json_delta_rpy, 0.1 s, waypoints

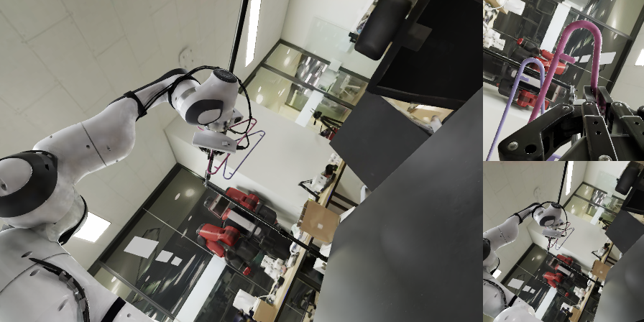R 586 164 651, 7 100 2, -41 1 91, 6. Camera 21 -480 378, 68 71 19, 47 -23 -85

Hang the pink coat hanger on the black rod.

{"arm": {"position": {"x": 6.0, "y": -3.9, "z": -1.3}, "rotation": {"roll": -0.5, "pitch": 1.6, "yaw": -1.4}, "grip": 0.00}}
